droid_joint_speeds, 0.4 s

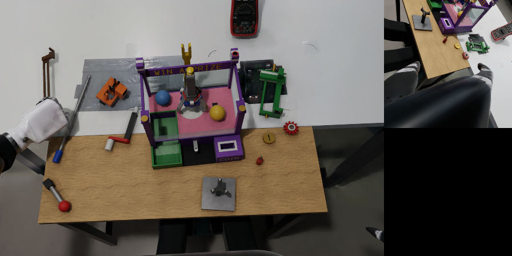R joints 52 -85 -17 -49 24 11 -41, 272 -338 211, 54 61 -58, 84 -35 42, 91, tips -5 62 170, -4 168 174, -16 97 119, -34 98 119, -51 98 109. L joints -54 56 -63 38 86 -12 35, 569 366 34, 69 21 -69, 36 -93 8, 5, tips -13 101 167, -14 136 174, 1 103 122, 22 107 121, 38 110 118. Camera 149 -7 872, 40 1 -92, -3 -100 -3

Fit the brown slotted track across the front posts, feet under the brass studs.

[0.00, 0.00, 0.00, 0.00, 0.00, 0.00, 0.00, 0.00, 0.000, 0.000, 0.000, 0.000, 0.000, 0.000, 0.000, 0.000, 0.000, 0.000, 0.000, 0.000, 0.000, 0.000, 0.000, 0.00, 0.00, -0.01, 0.00, 0.00, 0.00, 0.00, 1.00, 0.000, 0.000, 0.000, 0.000, 0.000, 0.000, 0.000, 0.000, 0.000, 0.000, 0.000, 0.000, 0.000, 0.000, 0.000]
